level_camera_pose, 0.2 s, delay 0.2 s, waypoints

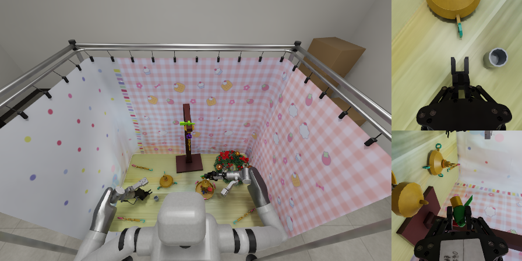R 82 955 489, -93 34 14, -33 -94 5, 20. L -344 1119 439, 43 83 37, 64 1 -77, 8. Camera 1173, 1 72 69, 100 -1 0
R520739372407534514467406505020 L414780360543583537564501423008

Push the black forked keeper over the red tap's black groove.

R513738368422563508439428467007 L414780360543583537564501423000
